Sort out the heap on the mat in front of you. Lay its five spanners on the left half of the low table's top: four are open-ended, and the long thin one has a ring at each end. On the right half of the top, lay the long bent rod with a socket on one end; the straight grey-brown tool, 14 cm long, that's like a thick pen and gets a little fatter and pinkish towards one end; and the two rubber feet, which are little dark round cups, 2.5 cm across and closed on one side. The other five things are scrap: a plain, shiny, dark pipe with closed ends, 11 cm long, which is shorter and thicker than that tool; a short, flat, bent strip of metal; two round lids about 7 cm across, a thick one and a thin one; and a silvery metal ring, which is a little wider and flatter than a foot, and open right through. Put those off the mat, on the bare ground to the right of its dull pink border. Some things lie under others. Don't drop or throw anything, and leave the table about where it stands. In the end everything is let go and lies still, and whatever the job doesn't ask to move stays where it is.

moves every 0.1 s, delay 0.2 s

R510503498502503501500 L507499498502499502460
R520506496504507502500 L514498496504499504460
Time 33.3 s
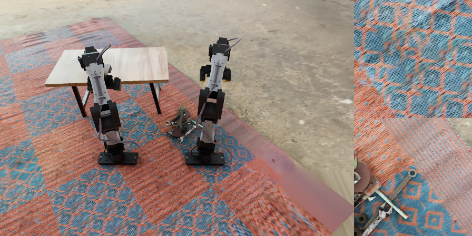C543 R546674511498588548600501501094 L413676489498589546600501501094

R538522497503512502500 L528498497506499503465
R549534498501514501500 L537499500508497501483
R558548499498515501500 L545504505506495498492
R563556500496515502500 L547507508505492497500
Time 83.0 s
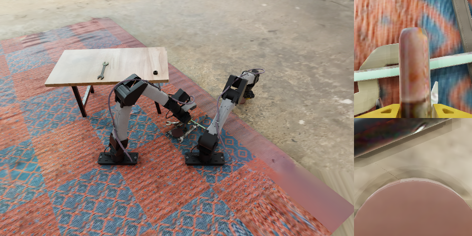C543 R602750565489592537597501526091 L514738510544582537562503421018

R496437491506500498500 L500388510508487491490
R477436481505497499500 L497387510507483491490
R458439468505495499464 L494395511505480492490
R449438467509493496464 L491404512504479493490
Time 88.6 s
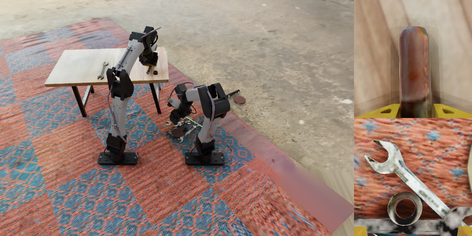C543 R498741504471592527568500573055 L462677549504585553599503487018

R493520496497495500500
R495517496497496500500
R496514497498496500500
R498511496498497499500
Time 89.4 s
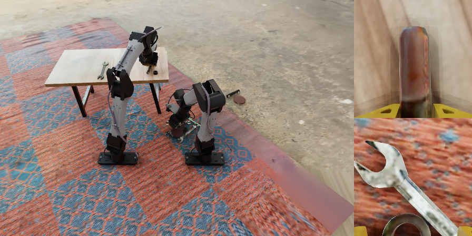C543 R497748504471592525567500575055 L462677549504585553599503487018

R499504498499497499500
R499504498499497499500
R498504498499497499500
R499504498499497499500
R499504498499497499500
R498504498499497499500
R498504498499497499500
R498504498499497499500
R499503498498497500500
R499504498498497500500
R499503498
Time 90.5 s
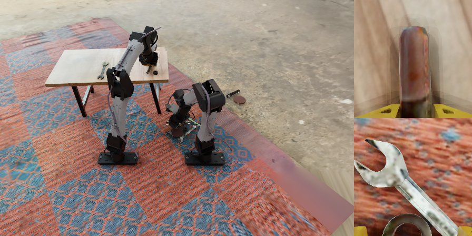C543 R497748504472592525566500575055 L462677549504585553599503487018

R499503498
R499503498
R499503498
R499503499
R499503499
R500503499
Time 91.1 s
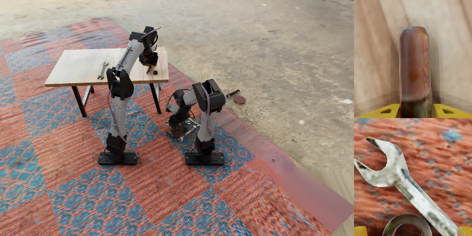C543 R497748504471593525565500576055 L462677549504585553599503487018

R500502499
R500502499
R500502499499500500460
R500502499499500500460
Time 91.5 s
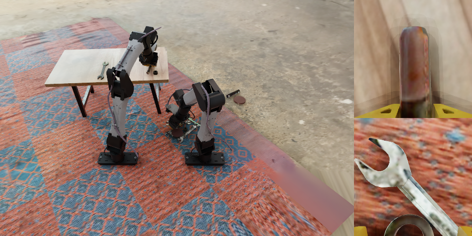C543 R496749504471593525564500576055 L462677549504585553599503487018

R500501499499500500465
R500500500499500500471
R500500500499500500471
R500500500500500500471
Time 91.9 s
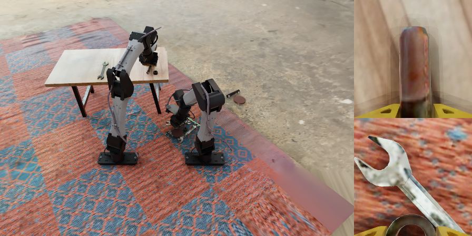C543 R496749503471593524564500576029 L462677549504585553599503487018

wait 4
R496479508504500502490 L500499500500500500515
R491457516509500503490 L500499500500500500515
R495439517513502504490 L500499500500500500509
R500429518516503504490
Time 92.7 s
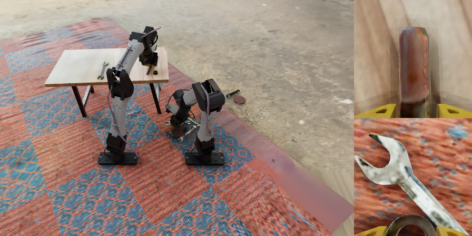C543 R497747502473594522564501576029 L462677549504585553599503487031

R518440517513506505490 L495487488502500500500
R532453519511507506490 L489475476503500501500
R554473525507509505490 L488463458503502500500
R565485529505508505490 L490459448503505499500
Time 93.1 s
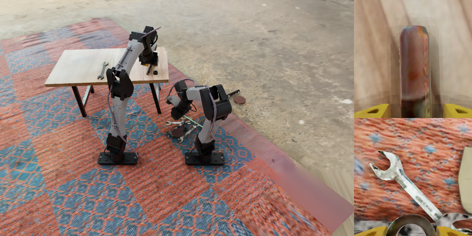C543 R500732505471590532567495574029 L461676548504585553599503487032

R572488531506507505490 L507470443504515500513
R572488531507505504490 L524483440504525501513
R572486531508504504490 L540503438502536503506
R572485532509504504490 L547515437501542504500
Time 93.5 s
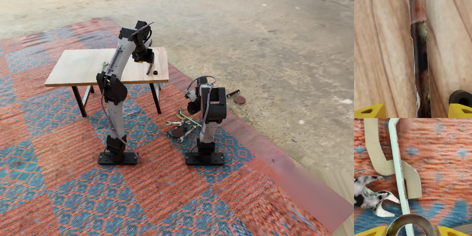C543 R529730515475589539581497558029 L460661528512580558597503477044

R573485532509504504490 L550531439500546505500
R573485532509504504490 L552539442500547505500
R574485532509505503490 L549553451500546505500
R575485531509506503490 L547563458501544505500
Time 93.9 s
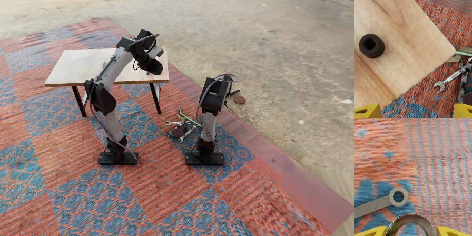C543 R555730524478586546588498547029 L476666508535579551578506437044

R576485530509507503490 L540575469500539505500
R577486530509508503490 L535581477500536505500
R576488530509508503490 L527581480495529507500
R576490530509509503490 L521579478491524509500
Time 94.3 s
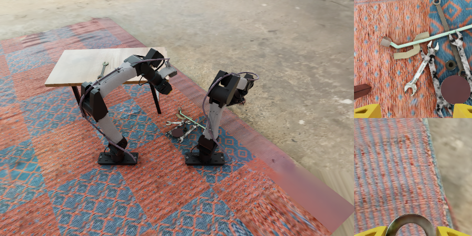C543 R579729532481584551593498538029 L489684500550578538550510414044

R566503530509508501490 L517561480490517507500
R557515529509506500490 L512547482491512506500
R529534517504504504490 L507527487494507503500
R507546505500503507490 L505517492496505502500
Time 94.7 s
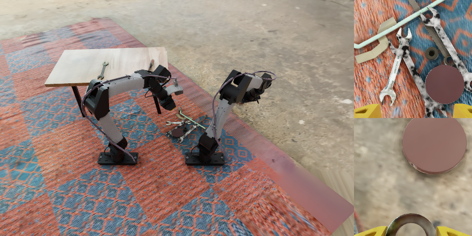C543 R606732542487580559596496527029 L495706494551583521529506404044

R496537502500502507507 L503514495496503502500
R492528503500501506500 L503513496496503502500
R492518505500500505500 L503513496496503502500
R492513505501500504500 L503513497497503503500
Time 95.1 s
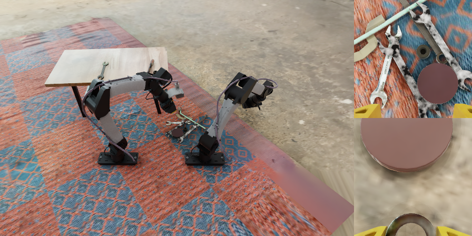C543 R608745544486580558597499526029 L496707493552583519527506404044

R494509504500500502500 L503513497497502503500
R494507503 L502513497497502503500
R495506502 L502513497497502503500
R496505501 L502513498497502503500
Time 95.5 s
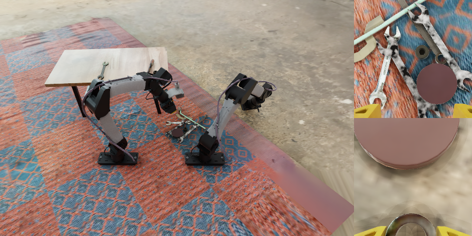C543 R608748544486580558597499526029 L496707493552583519526506404044

R497505501 L502513498497502503500
R497504501 L502513498497502503500
R497504501 L502513498497502503500
R497504501 L502513498497502503500
R497504501 L502510497497501502500
R497504501 L501506497
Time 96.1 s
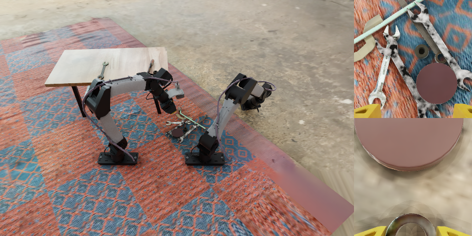C543 R608748545485580558597499526029 L496708493552584518526505403044

R497504501 L501503498
R497504501 L500503498
R497504501 L500503498
R497502501 L500503498
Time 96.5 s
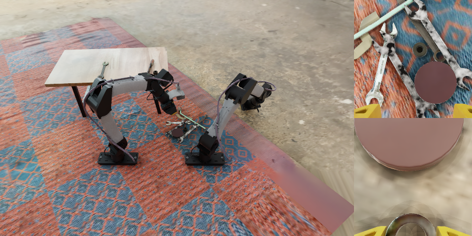C543 R607748545485580558597499526029 L497710493551584517525504403044

R498501501 L500503498
L500503498
L501502499
hold
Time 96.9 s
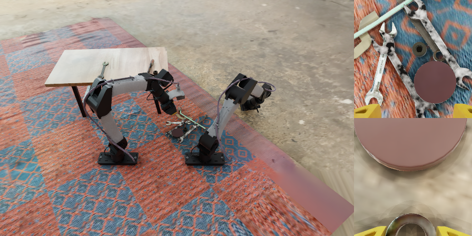C543 R607749545485580558597500525029 L496710492551585517525504403044

hold
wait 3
L504510504501499501500
L507520507502498502500
L516540508501498503500
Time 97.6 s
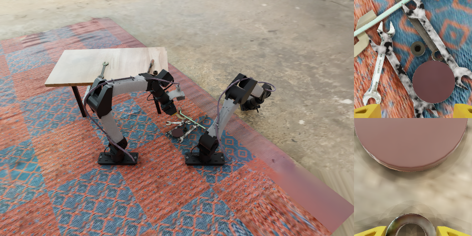C543 R607749545484580558597501525029 L497711492551584516524504403044

L522555509501497503500
L521561508500497504500
L516561506499496505500
L510550507500496504500
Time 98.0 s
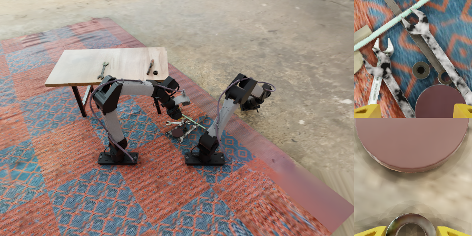C543 R607749545484580558597501525029 L507726495552584517523505403044

L507541506500496503500
L503532505501497503500
L502526505501497502500
L500521505501497502500
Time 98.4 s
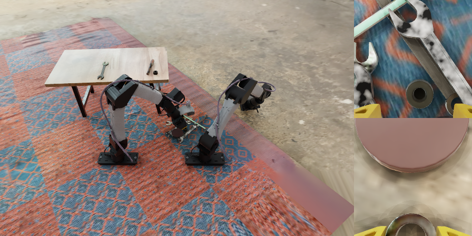C543 R607749545484580558597501525029 L511741496551584516524504403044

L499518505501497502500
L498514504501498502500
L498511504501498502500
L499507501500499501500
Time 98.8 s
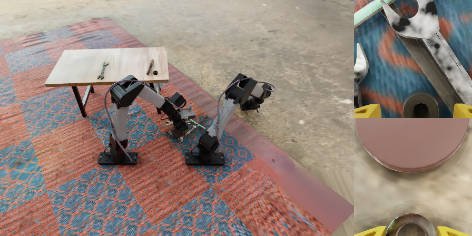C543 R607749545484580558597501525029 L512747496551584516524504403044

L501504499499500500500
L500502498
hold
hold
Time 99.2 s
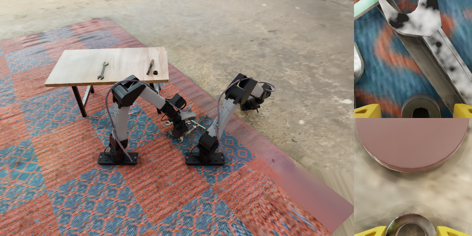C543 R607749545484580558597501525029 L512748496551585516524504403044

hold
L500501500500499500460
L500501500500500500460
L500501500500500501479
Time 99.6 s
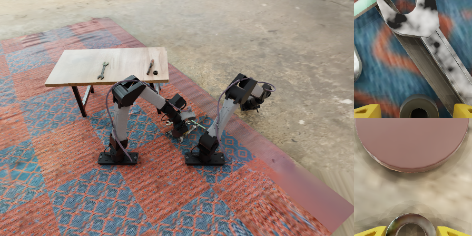C543 R607749545484580558597501525029 L512748496551585516524503403023

L500500501500500501479
L500500501500500500479
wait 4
R500500500499500499515 L508476507503499497490
R500500500499500499515 L516452513505500494490
R500500500500500499509 L510433517506497494490
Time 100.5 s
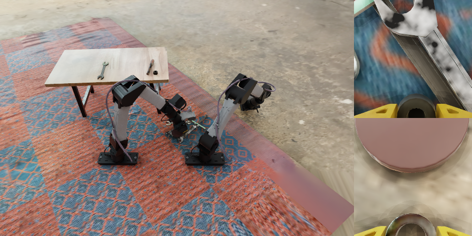C543 R607749545484580558597501525034 L512749495551585515524503403023

L505416521508495492490
R510473500503501497500 L487405521509491492490
R517446502505502495500 L472402521509488494490
R496437491504497497500 L459403521509484495490
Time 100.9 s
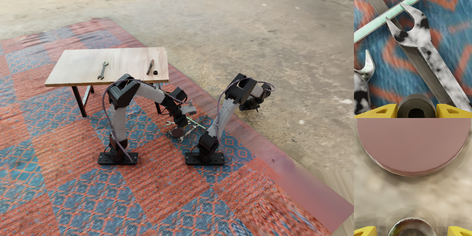C543 R606749545484580557597501526043 L511732496550585515525502403023

R475432481504492498500 L454405519510482494490
R453436470504486497540 L450409516509482494490
R438448464503480495540 L447411513508482495490
R432460460502477493524 L447413512508482495490
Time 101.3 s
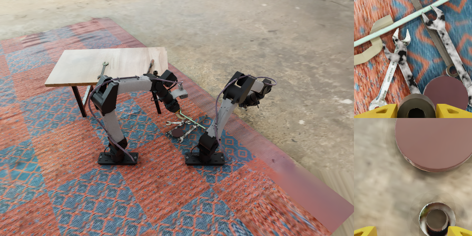C543 R599735539478581555595506530064 L495707498547585524540504408023

R429465459501475492507 L447415511508482494490
R432467457501475491500 L446422514506482495490
R435469456501475490500 L446430517504482496490
R436470456501475490500 L444436521505483497490
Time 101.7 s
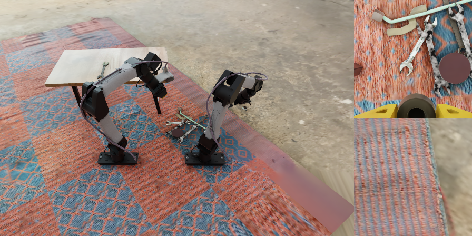C543 R574725524467583546586506551089 L477684500543584533557503418023

R436472455501475490500 L443440525506484498490
R436473456502476490500 L441452532506485499490
R436474455502476491500 L441461537506486499490
R436475455502477492500 L456491541502490500490
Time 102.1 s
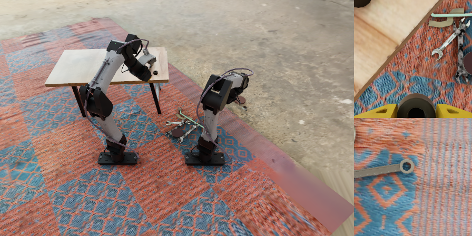C543 R553717511462585537572503569089 L459667506536583542573503432023

R437477455502477492500 L471516544499494501490
R438469460505479492500 L489528538499499503490
R440460465508481493500 L497530530498501505490
R449476465503485494500 L501523519499501505507
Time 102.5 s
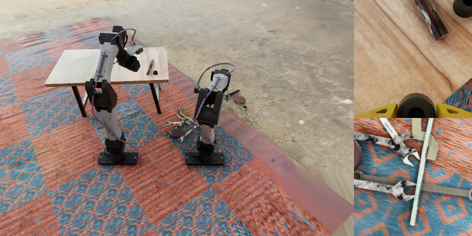C543 R529708496457587526549497587089 L445666521530583547582503443023

R457492466498489494500 L500517515500500504500
R476515476492495493500 L500512510501500504500
R491529486489500492500 L499509508500500504500
R502525494492503493500 L500505504500500502500
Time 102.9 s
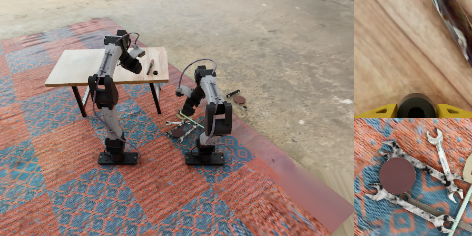C543 R507702482456589514522496597089 L446675529529584545582503442023

R504515497496503494500 L502501502500501500500
R505504499500502497500
R505502499501502497500
R505502499 L501498499
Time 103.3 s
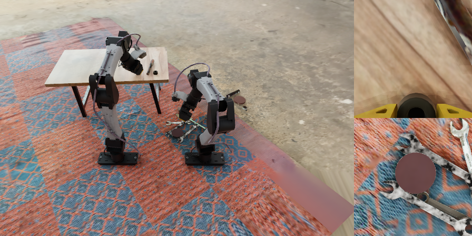C543 R506708481460591508524502597089 L446677530528585544581503442023

R504502499 L501498499
R504502499 L500498499
R504502499 L500498499
R504502499 L500498499
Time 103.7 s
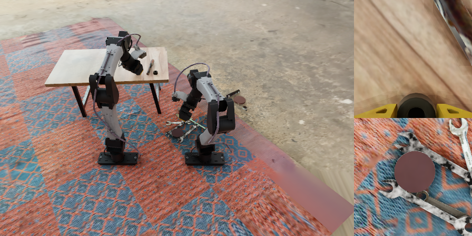C543 R507708481461592508524502597089 L446677530529585544581503442023

R504502499 L500498500
R504502498 L500498499
R503501499 L500498500
R502499499 L500498499
R502499499 L500498499
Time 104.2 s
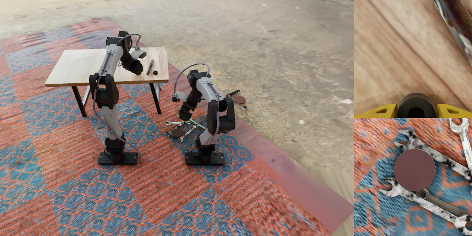C543 R507709481462592508525502597089 L446677530529585544581503442023

R501499499 L500498499
R501499499 L500498499
R501499499 L500498500
R501499499 L500498499
R501499499 L500498499
R501499499 L500498499
L500498499
L500498499
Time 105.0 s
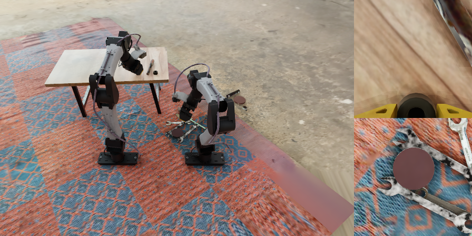C543 R507709481463592509525501597089 L446677530529585544581503442023

L500498500
L500498500
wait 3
R498508500502502501500 L500498500
R495516500503504502500
R490537501501509501500
R486555502499514501500
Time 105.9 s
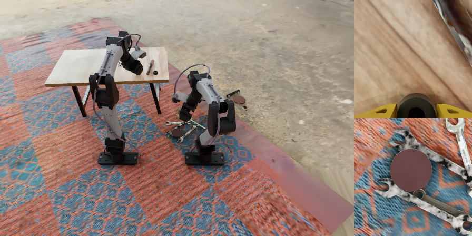C543 R507711482462591513526497597089 L446677530529585544581503441023

R487567500494515499500
R491569498491516498500
R494558499492512498500
R496549498493509498500
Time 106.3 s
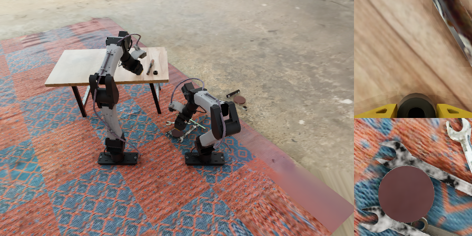C543 R500731484461590519535496594089 L446677530529585544581503441023

R497535499495506498500
R498527499496504498500
R499521500497502498500
R499517500
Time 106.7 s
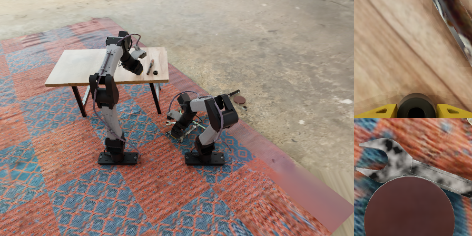C543 R499743484463591517541499591089 L446677530529585544581503441023

R499514499
R500511499
R500508499
R501505499
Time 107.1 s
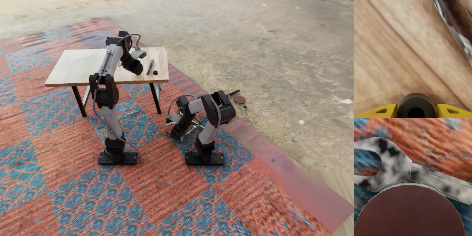C543 R498748485464592517541500591089 L446677530529585544581503441023

R501504499
R501503499
R501503499
R501503500
R501503500
R501503500
R501503500
R501503500
R501502500
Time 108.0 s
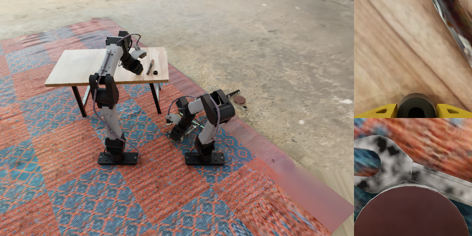C543 R498749485464592516542500591089 L446676530529585544581503441023

hold
hold
hold
R500500500500501500460
R500500500500501500460
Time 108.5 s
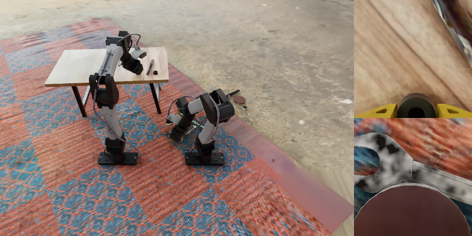C543 R498750484465592516542500591089 L446676530529585544581503441023

R500500500500500500460
R500500500500500500460
R500500500500500500460
R500500500500500500460
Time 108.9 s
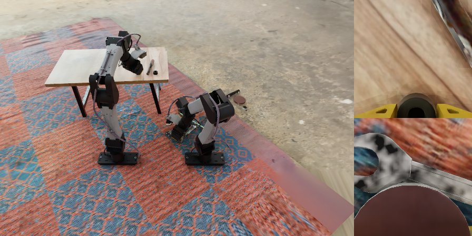C543 R498750485465592516542500591063 L446676530529585544581503441023

hold
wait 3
R495478507505500502490 L500500499500500500515
R490457515510500504490 L500500499500500500515
R498439517513503504490 L500500499500500500509
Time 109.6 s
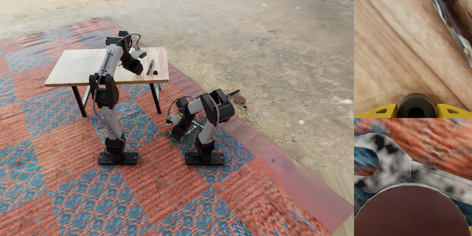C543 R498750484465592515542501591063 L446676530529585544581503441028

R506431520515506504490
R529444520511509504490 L493478490505499499500
R546458525509511504490 L487456480509497498500
R562475529505511502490 L489447464509498497500
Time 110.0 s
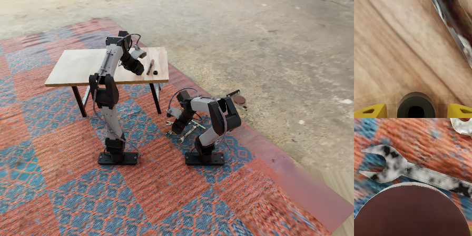C543 R502734486465590525548494588063 L446675530529585545581503441037

R569485530503508501490 L492450455508499497500
R575488533503506500490 L510488458503501499500
R577488533504505500490 L524521467498501501500
R578485534506505500490 L540545466494500500500
